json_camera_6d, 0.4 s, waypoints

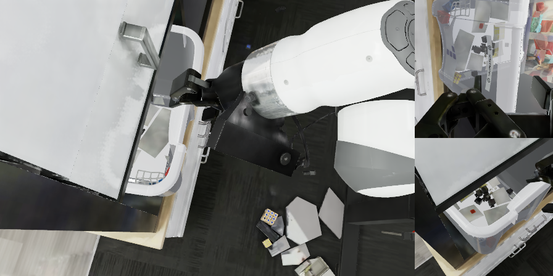R -28 -49 565, -60 11 79, -78 -31 -55, 62. Camera 811, 0 -27 -96
{"arm": {"position": [-0.028, -0.049, 0.565], "rotation": [-0.185, 0.945, -0.268, -0.780, -0.307, -0.546], "gripper": 0.062}}

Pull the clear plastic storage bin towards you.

{"arm": {"position": [-0.048, -0.043, 0.585], "rotation": [-0.183, 0.946, -0.267, -0.778, -0.306, -0.549], "gripper": 0.061}}
